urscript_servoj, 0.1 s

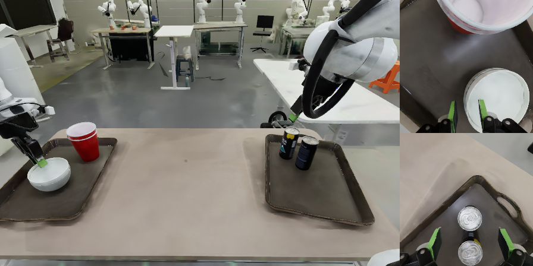R joints -13 -9 11 -129 19 135 -48, 563 -391 187, 28 20 -94, 57 -82 0, 84. L joints -9 -8 21 -139 -12 127 51, 444 471 79, -3 -23 -97, -50 -84 21, 33. Camera -107 -62 551, 84 1 -54, 1 -100 0
servoj([-0.2341, -0.1626, 0.1971, -2.2544, 0.3384, 2.3570, -0.8360]) # right
rq_move(3) # right
servoj([-0.1505, -0.1396, 0.3685, -2.4296, -0.2111, 2.2141, 0.8948]) # left
rq_move(158) # left

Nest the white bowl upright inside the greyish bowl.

rq_move(0) # right
servoj([-0.1449, -0.1734, 0.3711, -2.3878, -0.1851, 2.1400, 0.8733]) # left
rq_move(159) # left
